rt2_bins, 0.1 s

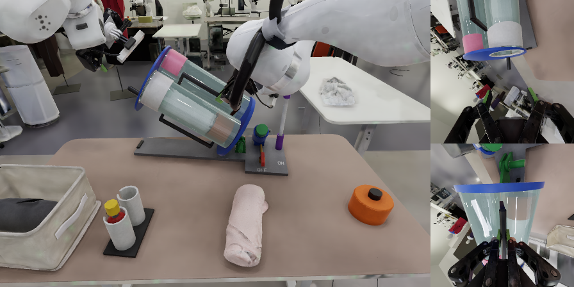R 619 -54 257, 47 52 -71, -88 33 -35, 16. L 590 247 394, 70 5 -72, -66 45 -60, 86. Camera -94 -39 568, 82 1 -57, 0 -100 -2

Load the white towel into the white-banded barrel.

0 128 128 128 128 127 128 165 128 128 128 128 128 128 1
